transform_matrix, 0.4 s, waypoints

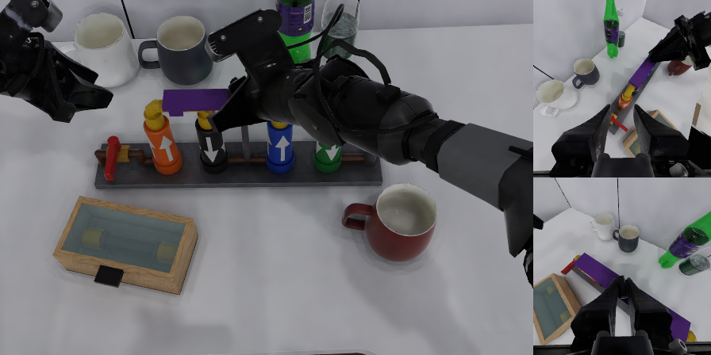R 416 37 185, 59 45 -67, 61 -80 0, 13. L 397 215 214, 36 -58 -73, -80 -60 8, 35. Camera -23 -13 719, 50 3 -86, 2 -100 -2
right matrix: 0.534 0.605 0.590 0.416 0.407 -0.796 0.448 0.037 0.741 0.001 -0.672 0.185; gripper: 0.013
left matrix: 0.488 -0.795 0.359 0.397 -0.554 -0.600 -0.577 0.215 0.675 0.083 -0.734 0.214; gripper: 0.035

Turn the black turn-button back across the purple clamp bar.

right matrix: 0.622 0.387 0.681 0.417 0.241 -0.922 0.304 0.038 0.745 -0.025 -0.666 0.191
left matrix: 0.488 -0.796 0.359 0.397 -0.555 -0.600 -0.577 0.215 0.674 0.082 -0.734 0.214; gripper: 0.036
